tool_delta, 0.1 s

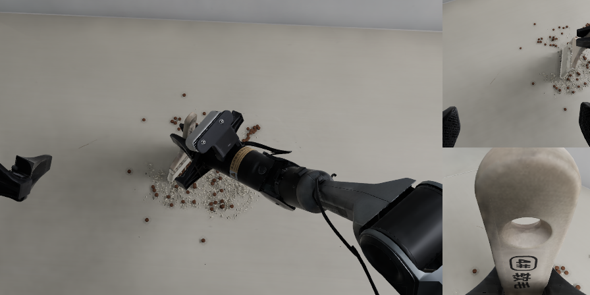R -73 698 370, -76 33 56, 60 0 80, 19. L -285 531 259, 27 74 61, 91 0 -41, 98. Camera 835, 0 90 44, 100 0 0

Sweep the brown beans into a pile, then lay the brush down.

R490502483499496500481 L500500500500500500501
